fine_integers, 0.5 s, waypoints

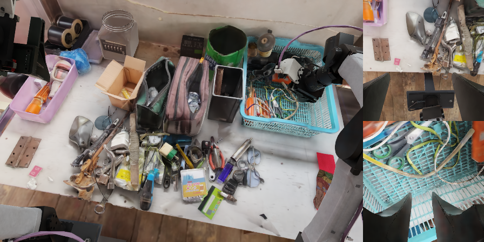R 513 -387 116, 32 15 -94, 91 -32 26, 27. L 280 340 369, 48 -2 -87, -1 -100 1, 87. Camera 5 7 726, 50 1 -87, 11 -99 5
51291,-38707,11553,24436,17835,5322,2737,28014,33988,36909,30277,-171,7827,8700

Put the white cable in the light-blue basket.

48555,-39605,23789,23703,17684,6044,2828,28028,33990,36930,30273,-192,7847,8700
